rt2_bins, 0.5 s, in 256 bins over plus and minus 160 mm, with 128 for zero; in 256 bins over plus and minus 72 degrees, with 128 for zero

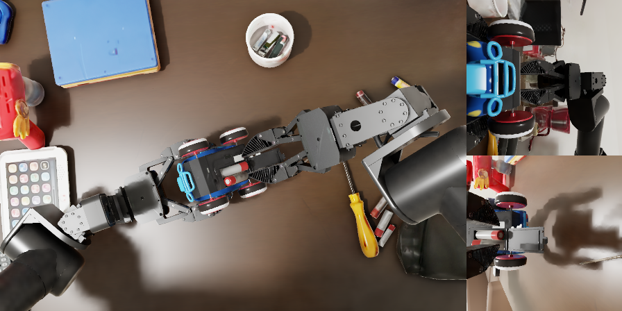R 299 -6 137, -20 79 -58, -97 -24 1, 24. L 291 50 111, 25 -97 -3, -97 -25 0, 76. Camera 296 -28 857, 2 8 -100, -9 -99 -8

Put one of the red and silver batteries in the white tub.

0 126 138 119 128 128 128 255 128 128 128 128 128 128 171
